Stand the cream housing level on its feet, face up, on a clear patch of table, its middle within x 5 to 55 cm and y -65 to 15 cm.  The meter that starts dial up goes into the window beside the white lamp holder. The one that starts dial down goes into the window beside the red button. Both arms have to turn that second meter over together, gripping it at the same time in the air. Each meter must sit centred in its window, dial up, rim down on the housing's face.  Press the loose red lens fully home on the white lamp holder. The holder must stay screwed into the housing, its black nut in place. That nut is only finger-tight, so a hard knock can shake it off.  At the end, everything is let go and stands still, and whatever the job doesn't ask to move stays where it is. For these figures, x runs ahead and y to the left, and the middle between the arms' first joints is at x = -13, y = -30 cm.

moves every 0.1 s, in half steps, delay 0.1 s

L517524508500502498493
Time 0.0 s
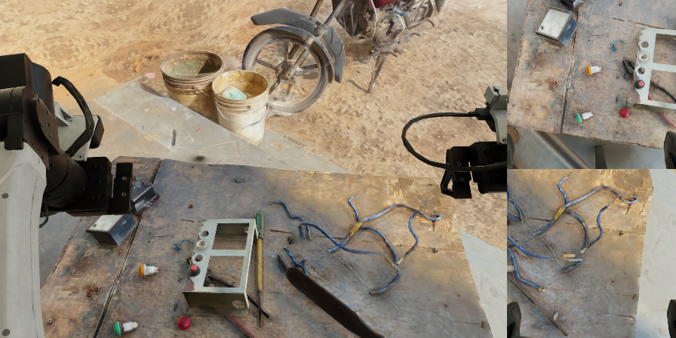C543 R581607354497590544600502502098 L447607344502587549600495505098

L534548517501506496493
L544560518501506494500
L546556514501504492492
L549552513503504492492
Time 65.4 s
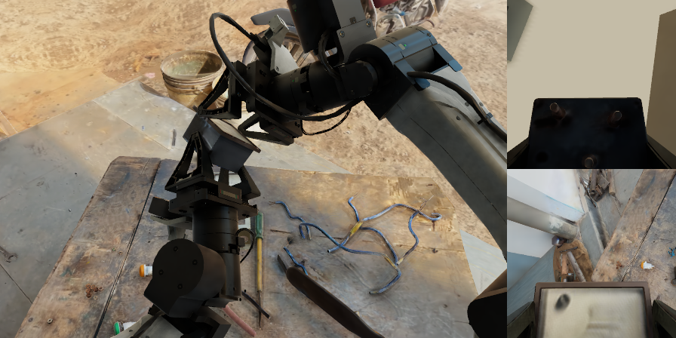C543 R488583362421556526562570536077 L487587355489458590437433461063

hold
hold
hold
L500498500502502500527
L500498500502502500527
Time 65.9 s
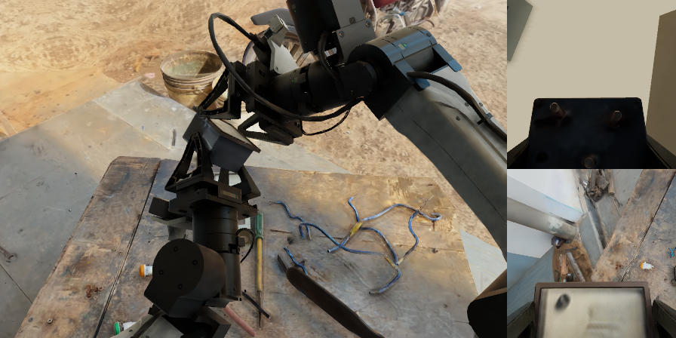C543 R488583362422557526562569536077 L487587355489458590436434461067

L500500500500502502522
R506484501501502506490 L505508505497500508500
R508480501501504506490 L504506503497500506500
R506480499501504506490 L504506503497498506500
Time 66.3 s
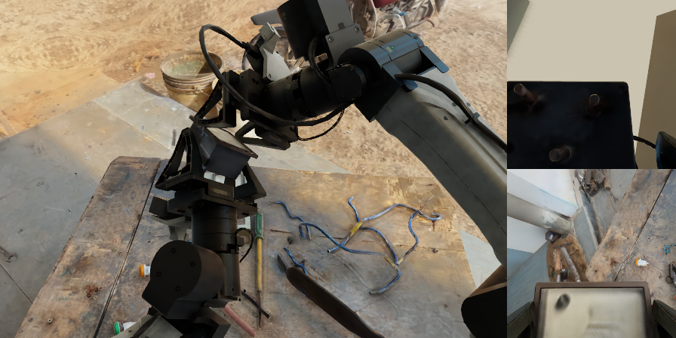C543 R487586362423559524564567537077 L487586354489456589434436461088

R506478497501502506490 L494526481497498506500
R505480497501502506490 L485544462497498506500
R506480497501502506490 L481550459497498506500
R506482497 L478558457495498509500
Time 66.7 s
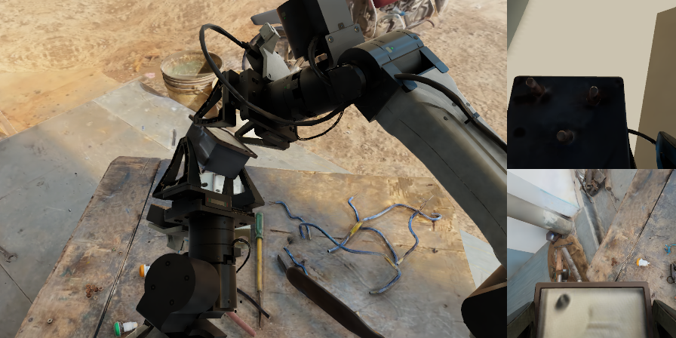C543 R486586362423559524563568537077 L485588349491455589434436461088

R508484497 L476570454490498513500
R506488499 L478568457490496513500
R504492499 L483566476487500524500
R500496498 L485570492479502537500
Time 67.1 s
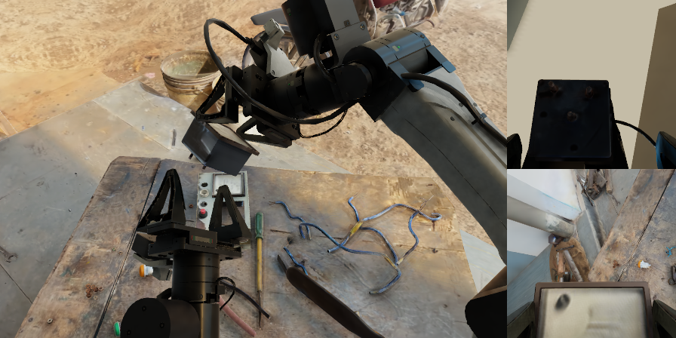C543 R487584362422558526563568537077 L482596342495457590437432464088

L489562494480510544496
L491548493486514545500
R498524516503506492490 L501542494488518541495
R497550534508512485490 L511546495489518539500
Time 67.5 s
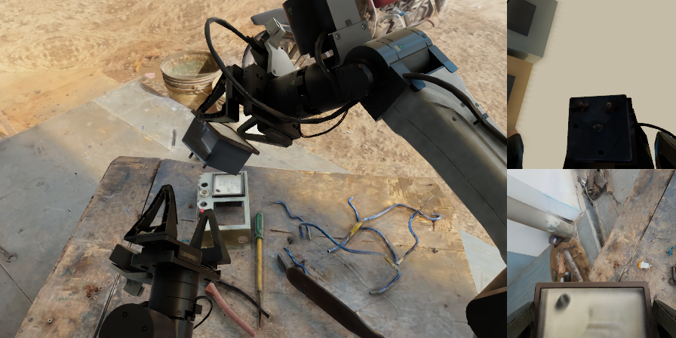C543 R487584363422557526563568537077 L478602341506467594452417474085

R498574546509518477490 L513544496489518537500
R497564534507514479490 L510536499492514527500
R497564534509512477490 L508534499492512527500
R491572539511512475490 L506540501488512531500
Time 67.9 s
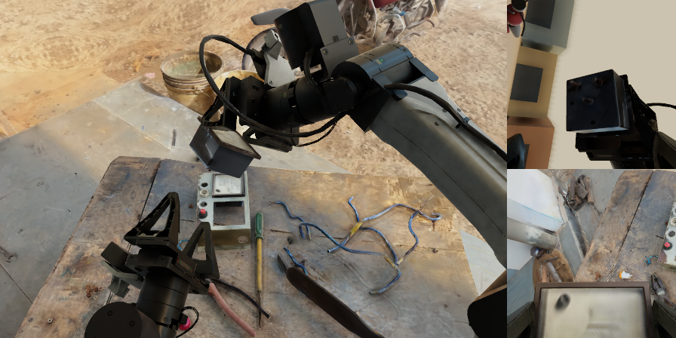C543 R489592369430562536571562533077 L479606341518473595462409481085

R490588545510514469490 L502538498487512535500
R491576535507510475490 L502520498495510525500
R488584541508512473490 L505508497499510524494
R488596547506514471490 L503510496496510528494
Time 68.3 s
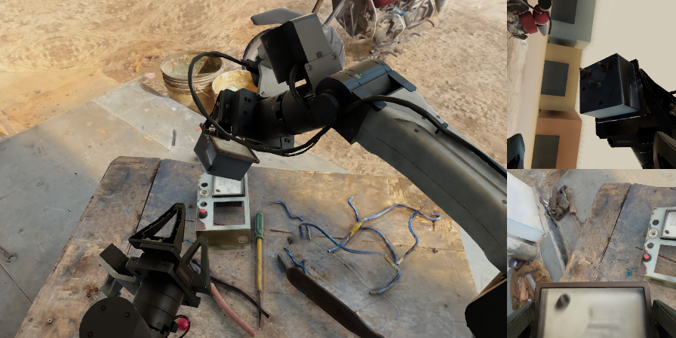C543 R489599375438565545579554531077 L479612341526483595474404490082

R485610552507516467490 L497514495494510531500
R488596541504512470490 L499502496499508524500
R491596539504512468490 L503502496500510526500
R492592543508514469490 L501510496498512530500
